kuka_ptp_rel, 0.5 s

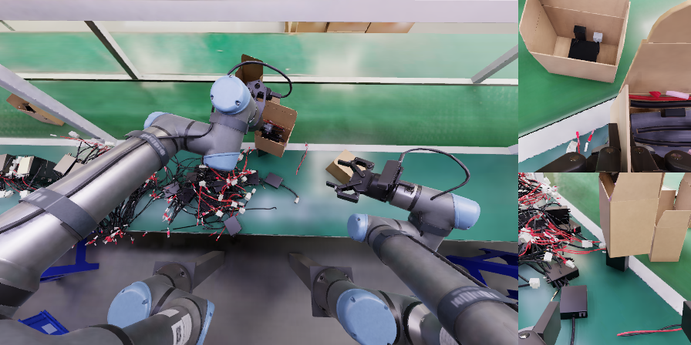R joints -98 -94 -147 12 146 -44, 400 -270 210, 48 77 -42, 85 -53 0, 87. L joints -106 -103 -105 -38 87 4, 576 -15 206, 38 -18 -91, -38 -93 2, 3. Camera 202 -32 748, 33 2 -94, 3 -100 -1

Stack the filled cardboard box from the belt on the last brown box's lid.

R: GRIP(87.2)
L: PTP_REL {A1 -12.39, A2 0.90, A3 1.64, A4 -2.29, A5 1.18, A6 -3.91}
L: GRIP(0.0)
